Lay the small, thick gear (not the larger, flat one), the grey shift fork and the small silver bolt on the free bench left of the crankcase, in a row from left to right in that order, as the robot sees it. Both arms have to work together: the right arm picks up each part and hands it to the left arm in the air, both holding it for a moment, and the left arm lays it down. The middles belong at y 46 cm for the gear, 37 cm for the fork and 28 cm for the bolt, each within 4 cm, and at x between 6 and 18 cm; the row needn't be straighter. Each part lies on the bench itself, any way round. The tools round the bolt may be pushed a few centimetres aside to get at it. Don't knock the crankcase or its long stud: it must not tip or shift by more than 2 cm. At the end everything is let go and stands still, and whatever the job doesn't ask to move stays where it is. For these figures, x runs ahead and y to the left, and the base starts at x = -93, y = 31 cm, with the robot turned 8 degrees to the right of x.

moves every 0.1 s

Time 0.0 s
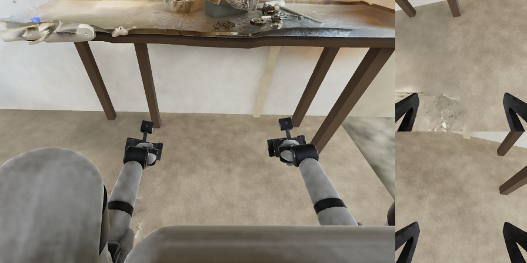C545 R591656388515566574598478500089e579603271 L448659385486568572597522498090e458604269

R500492499499498500470 L500491500501500500482 B500500502
R501483497498497499470 L499485499500500499482
R501472496496494499483 L500473499501500498491
R499466494494492499500 L498466499501499498500
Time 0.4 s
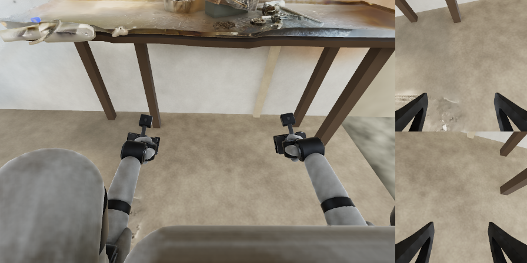C545 R590649386511569571597478506057e583602270 L449649386487565575598521498070e457604268

R500456493493491498500 L498455500502500497500
R500447494493490498500 L498451499501500497500
R500442494493489498500 L498447500502500497500e498499502
R501442493493488498500 L500447500502500496500e500498506
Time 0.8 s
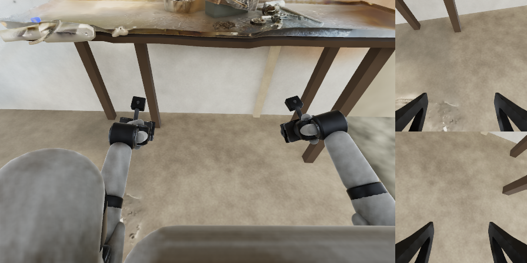C545 R589629382502577564595479523058e595594272 L448628386490564577598518499071e455603268

R501443492493488497500 L499444502503500496500
R503442492492489497500 L500443503503500496500
R502441493492489497500 L501443502503500496500
R502440493493489497500 L502443502503501496500
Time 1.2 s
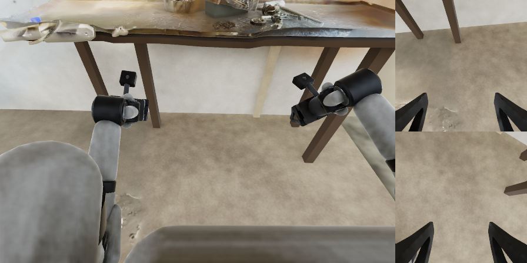C545 R588607378494584554589481540058e608577277 L447605387492560579599513500071e453600273

R501441492493489497500 L502442503503501496500
R502441491492489497500 L502442503503501496500
R502440491492489497500 L502441503504501496500
R505439492493490497500 L502441502504500496500
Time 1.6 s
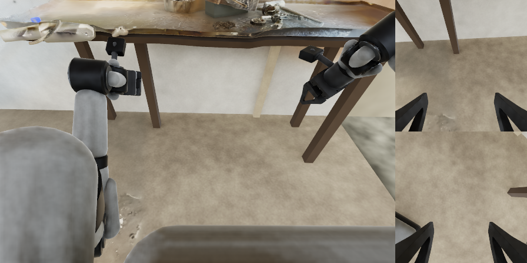C545 R586586374487591541580485558058e616551281 L447581388494557582600509501071e452594283

R506439492493491497500 L502442502503500496500
R504437493494490497500e498415492 L503441503503501496500
R504433494495490497500e492417490 L496442503503499498500
R505428494495491498500 L493445501502499498500
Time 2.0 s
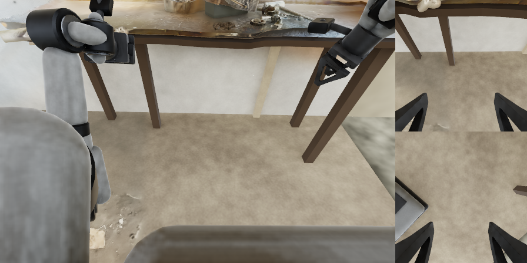C545 R586566369484595525570493571058e616522279 L449558389499551586600503499071e448582292

R505429494495491497500 L498450501501500498500
R502432493494490498500 L496454501500499499500
R499440494495491499500 L498463500500499498500
R499448495496492499500 L497472499
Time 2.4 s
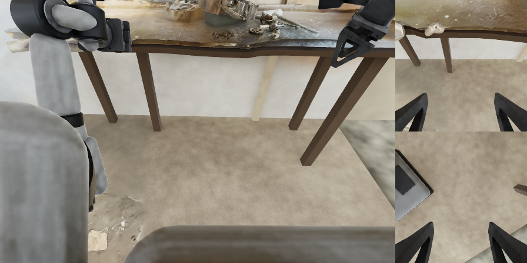C546 R584553362484598515561498580058e608510273 L446551387501548588600501498071e444579292

R500465496497495499500 L498485499
R501479498e493476497 L498494499
R501488499499498499500e493483497 L498501499
R500489500 L498504499
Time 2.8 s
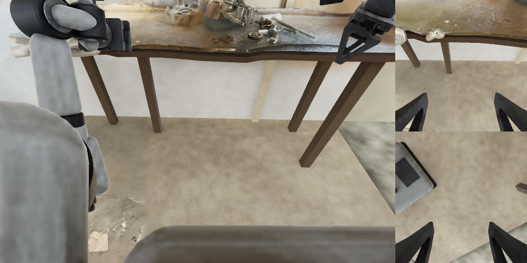C545 R583553362485598511558500581058e605508273 L445552388502548588600500498071e444581293

R500486500500498500500 L498504499
R501489499 L498504499
R503495500 L498503499
R502498500e496493498 L499502500
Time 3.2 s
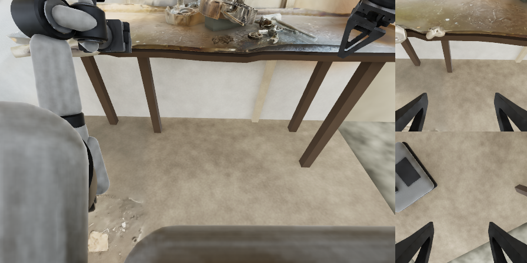C545 R583549362484598510556501583058e604506273 L445553388502549587600500498071e444581293

R502498500e496493498
R501495501
R500494502
R501498501
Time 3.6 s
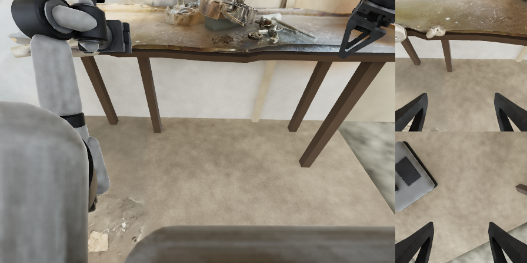C545 R583549362484598510557501582058e604505273 L445553388501549587600500498071e444581293

hold
R501498500
hold
hold
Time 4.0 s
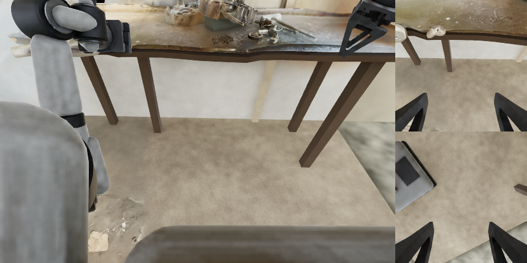C545 R583548362485598511556500583058e604505272 L445553388501549587600500498071e444581293

hold
Le497495494
Le495490489
Re505482501 Le493486483
R499498499e506479502 L500495500e491482481
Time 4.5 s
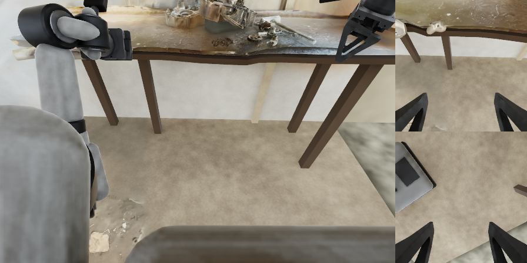C545 R580551363485598511557500582058e600504273 L441557390501551586600500499071e440581292

R501497499 L501492499e490480481
R500497500 L502494499e490481481
L503500499e490482480
R499502500 L501504499e491484480
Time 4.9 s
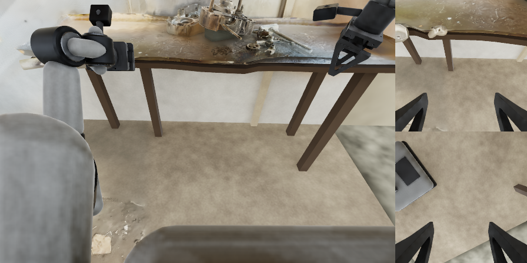C546 R583559361485598511556500583058e606508272 L444564386500550587600500500071e442585284

R500503499 L501503499e490484481
R500504499 L501503500e491484482
R499504500 L501505499e491484482
R499504500 L500504499e490483483
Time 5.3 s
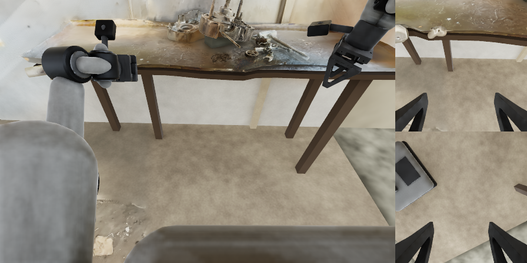C546 R584567362484598510555500584058e610510274 L445572386499550587600500501071e441587278

R499504500 L500505500e490482483
R500503499 L500505500e490481484
R500503500 L499505499e490480484
R500503500 L499505499e491479485
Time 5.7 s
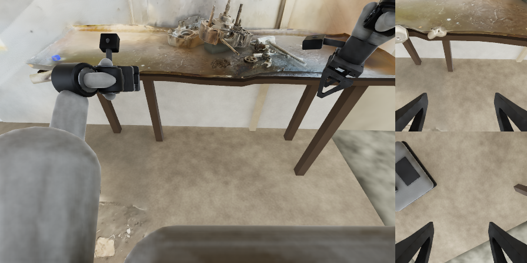C546 R584577361484598510555500584058e610516274 L445582385500550587600500500071e438591273

R499503499 L500504500e490478486
R499503499 L499503500e490477486
R500503500 L500504499e490477486
R500504499 L500504499e491476487
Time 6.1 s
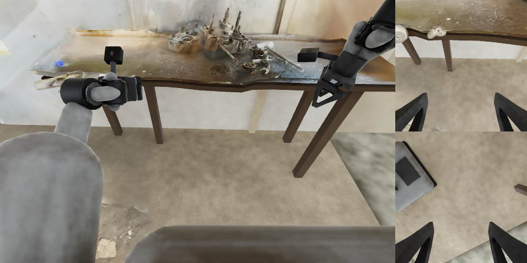C545 R584584361485598511557500582058e608518275 L445589389502550587600500498071e433590273

R500503500 L500503500e491475488
R499504500 L500503500e491474489
R499503499 L499503499e490473489
R499504499 L500503499e491473490
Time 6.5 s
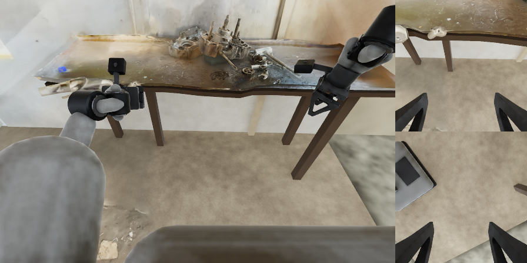C545 R585591362485598511556500583058e612520277 L446596387500550587600500500071e433589267

R499503500 L500503499e491472491
R500504500 L499503499e491471492
R501504500 L499504499e493478494
R501504499 L500504499
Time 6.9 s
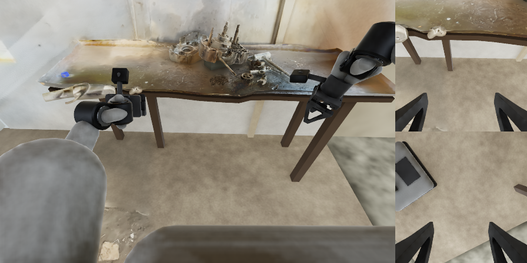C545 R582597361484598511556500583058e609523276 L443602387501550587600500499071e428588266

R500505500 L500504500
R500507500 L501507500
R500506499 L500506500
R501502500 L499502500
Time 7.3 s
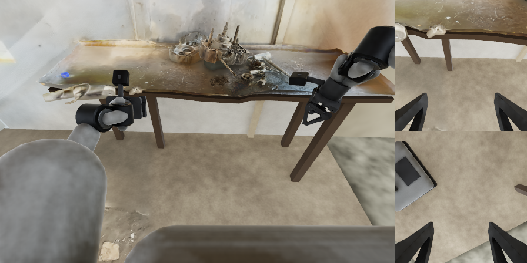C545 R582599361484598511556500583058e609524277 L443604387501550587600500499071e428588266

R501500501
R501499501
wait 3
B505499500
B510499500
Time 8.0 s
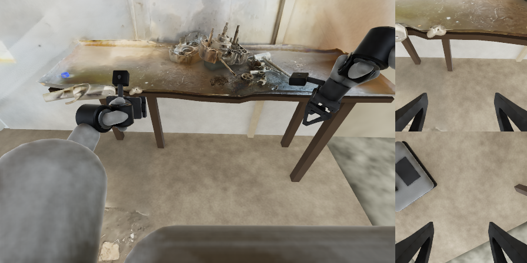C545 R582599361484598511556500583058e609524277 L443604387501550587600500499071e428588266

B515498501
B518497501
B519497501
B519496501
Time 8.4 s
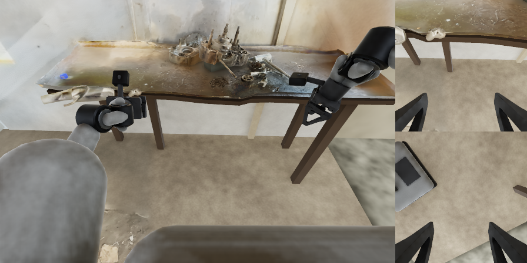C546 R585598359484598510555500583058e612524275 L446603384500550587600500500071e431587262

B519496501
B519496501
B519496501
B519497501
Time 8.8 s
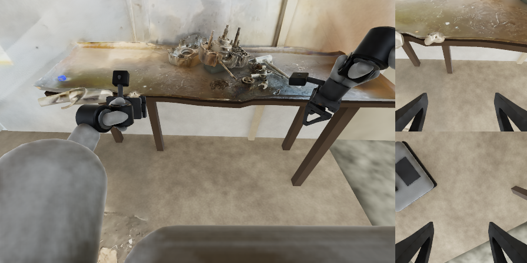C545 R584600362484598510555500583058e611525279 L445605387500550587600500500071e430588266

B519497501
B519497501
B519496501
B519496501
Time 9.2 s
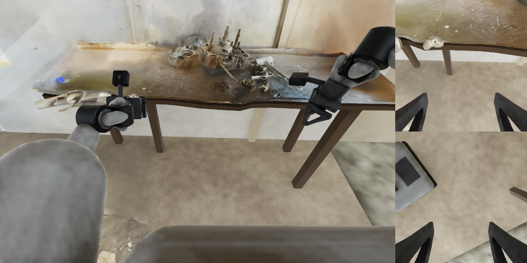C546 R581604363484598511556500583058e607529279 L442609389501550587600500499071e426592267

B519496501
B519496501
B519496501
B519497501
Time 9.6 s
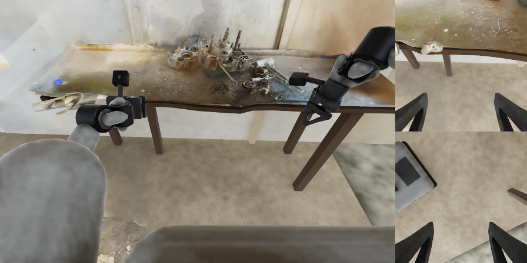C545 R585601362484598511557500582058e611526278 L447606390502550587600500498071e430589268

B519497501
B520497501
B520496501
B520496501
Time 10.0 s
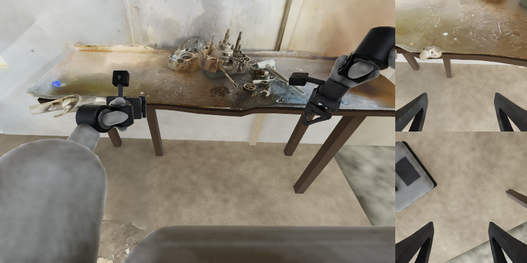C546 R582601360484598511557500582058e609526276 L444606387501550587600500498071e427590266

B519496501
B519496501
B519496501
B519496501
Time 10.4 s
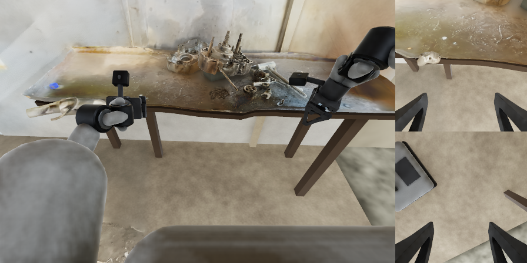C546 R584601361484598511558500582058e610526276 L446606389502550587600500497071e428589268

B519496501
B519497501
B519497501
B519497501
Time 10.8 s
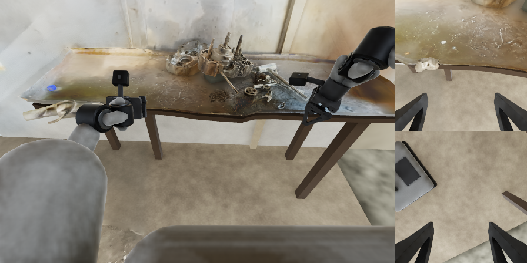C546 R584602362484598510555500583058e611528278 L445607387500550587600500500071e430591265

B519496501
B519496501
B519496501
B519496501
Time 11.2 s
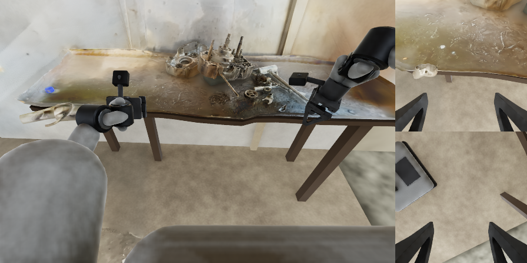C546 R582599361484598511557500582058e608524277 L443604388501550587600500499071e427588266

B519496501
B520496501
B520496501
B519497501
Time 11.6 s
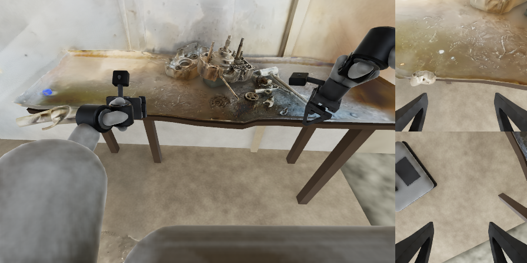C546 R587600362484598510555500583058e615526278 L448605387500550587600500500071e434589265

B519497501
B519497501
B519496501
B519496501
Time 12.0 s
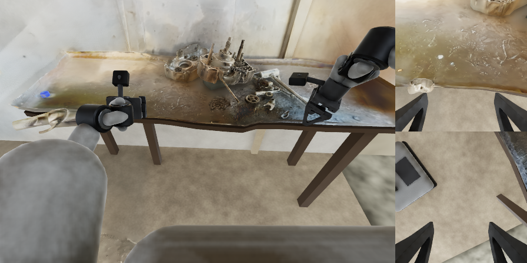C546 R586602361484598511557500583058e613527277 L448607388501550587600500499071e432590266

B519496501
B519496501
B519496501
B519496501
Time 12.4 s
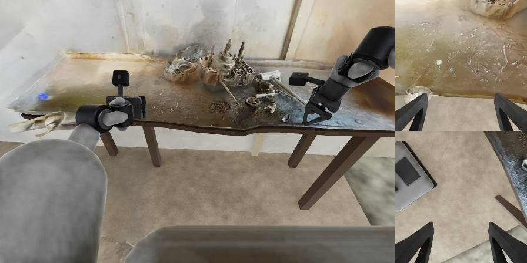C546 R583600362484598511556500583058e610525278 L445605388501550587600500499071e429588267

B520496501
B520497501
B520497501
B519497501
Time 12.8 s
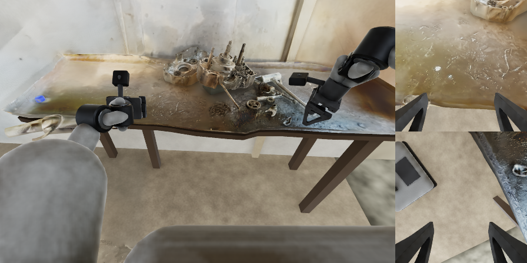C546 R583602361484598511556500583058e610527276 L445607387501550587600500499071e429591265

B519496501
B519496501
B519496501
B519496501
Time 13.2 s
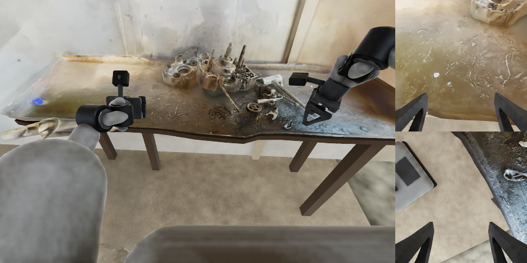C545 R587598365484598511556500583058e614523281 L448603390500550587600500499071e433587269

B519496501
B519496501
B519496501
B519496501
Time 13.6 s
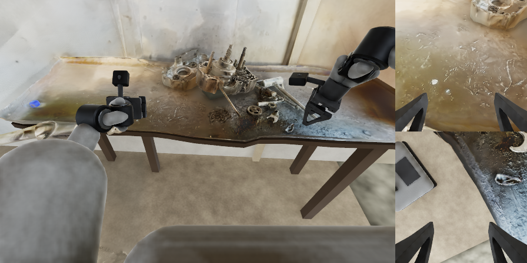C546 R583601360484598511556500583058e610527276 L444606386501550587600500499071e429590264

B519497501
B519497501
B519497501
B519496501
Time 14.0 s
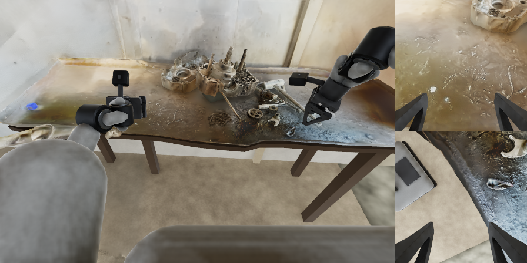C545 R584599362484598511556500583058e611525278 L445604388501550587600500499071e429588267

B519496501
B519496501
B519496501
B520496501
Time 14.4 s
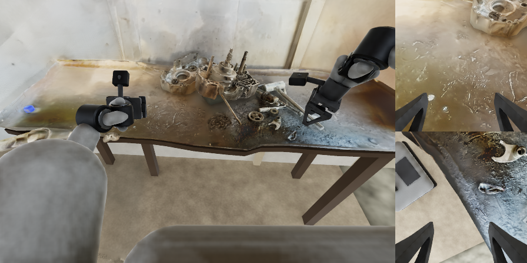C546 R583599364484598511556500583058e609524280 L444604391501550587600500499071e428588269

B520496501
B520496501
B519497501
B519497501
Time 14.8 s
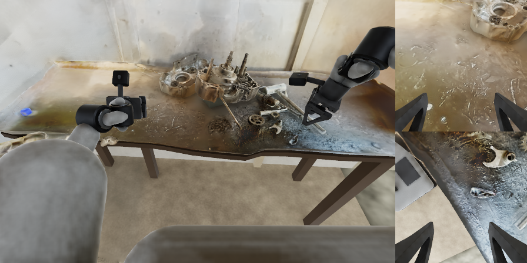C546 R585603363484598510556500583058e612529279 L446608388500550587600500500071e431592267

B519497501
B519496501
B519496501
B519496501
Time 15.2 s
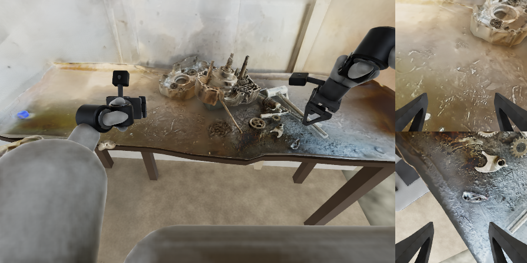C546 R582601361484598511556500583058e609527277 L443606387501550587600500499071e428590266

B519496501
B519496501
B519496501
B519496501
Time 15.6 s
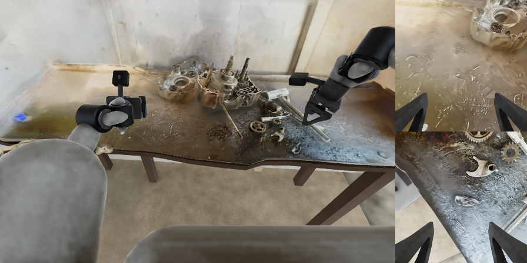C546 R585601365484598511556500583058e612527281 L446606391501550587600500499071e431590270

B519496501
B519497501
B519497501
B519497501
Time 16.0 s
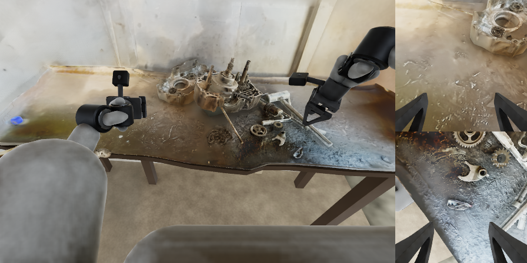C546 R581597364484598510555500583058e609522280 L442602389500550587600500500071e428586267

B519496501
B519496501
B519496501
B519496501
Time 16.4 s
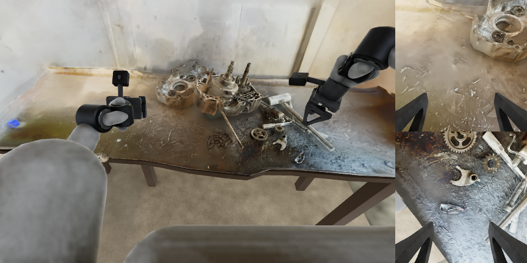C546 R583601362484598511557500582058e609526278 L444606390502550587600500498071e427590269

B519496501
B519496501
B519496501
B520497501
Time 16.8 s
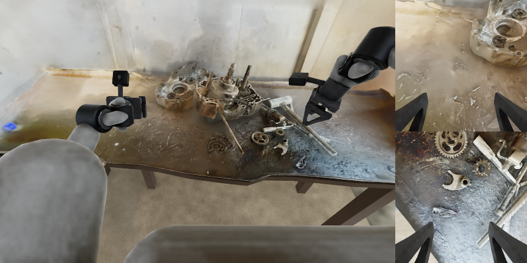C546 R585600366484598510556500583058e612526282 L446605391500550587600500500071e431589269

B520497501
B520497501
B519496501
B519496501
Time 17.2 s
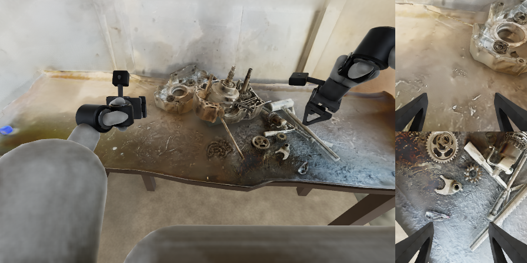C546 R585599359484598511556500583058e612525275 L446604385501550587600500499071e431588264

B519496501
B519496501
B519496501
B519496501
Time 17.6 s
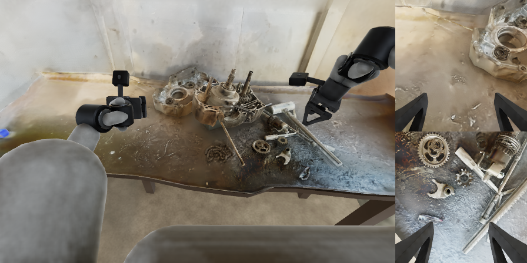C546 R584605365484598511556500583058e611530281 L445610391501550587600500499071e430593269

B519496501
B519496501
B519497501
B519497501
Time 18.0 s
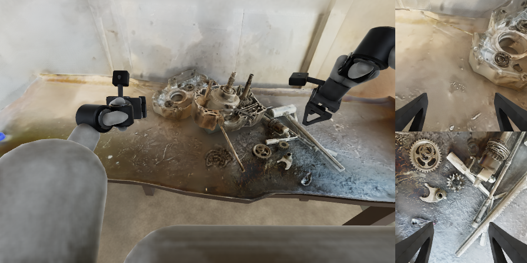C546 R583602361484598511556500583058e609527277 L444607388501550587600500499071e428590266

B519497501
B519496501
B519496501
B519496501
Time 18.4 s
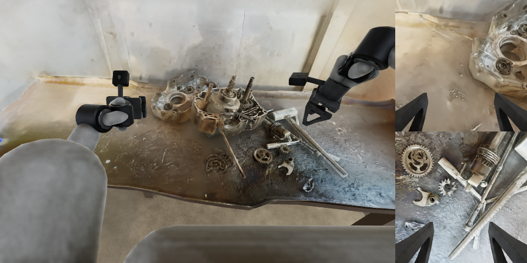C546 R583600360484598511557500582058e609525276 L444605387501550587600500498071e428588266

B519496501
B519496501
B519496501
B519496501
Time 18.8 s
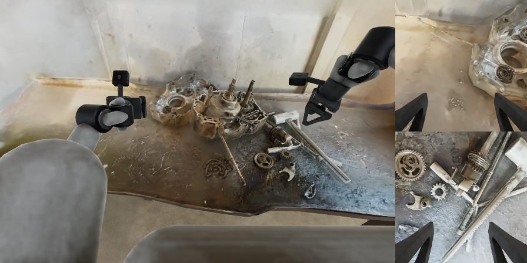C546 R580601361484598511556500583058e607527277 L442606387501550587600500499071e426590265

B515497500
B510498500
B505499500
hold
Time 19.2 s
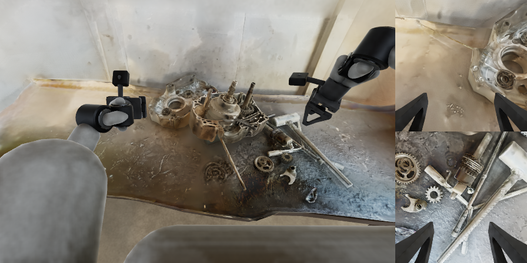C546 R582599364484598511556500583058e609524279 L444604391501550587600500499071e427587269

hold
hold
R499502497501502501500
R498504493501505501500
R497508488502508502500
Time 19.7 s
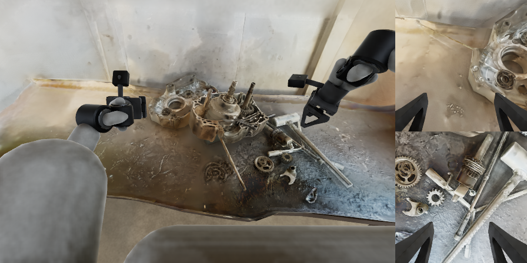C546 R581600363483598513560499580058e610525278 L444604390501550587600500499071e427587269

R498509486503510503500
R499514481504512504500
R499517478504515504500
R498519476504516504500
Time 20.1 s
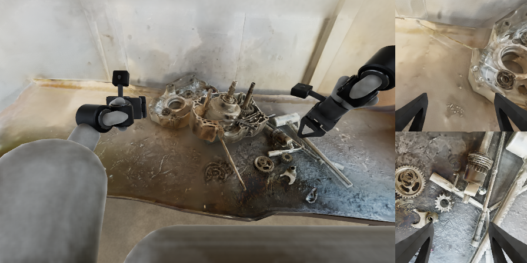C546 R579606356481595523574498567058e613527273 L444604390501550587600500499071e427587269

R498518477505515505500
R498516480505515505500
R499517480504516504500
R496519483504514504500
